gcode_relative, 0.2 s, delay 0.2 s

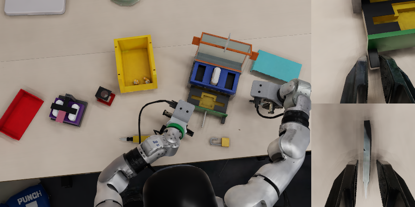R 275 -360 13, 8 16 -98, 90 -45 0, 22. L 297 -100 13, 63 -46 -62, -60 -80 0, 14. Camera 92 33 930, 26 -5 -96, -18 -98 0

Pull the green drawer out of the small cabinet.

T1 G91 G1 X0.3 Y0.6 Z0.0 A0.0 B0.0 C0.0 S21.4
T2 G91 G1 X-5.6 Y3.6 Z-0.6 A0.0 B0.0 C0.0 S0.0
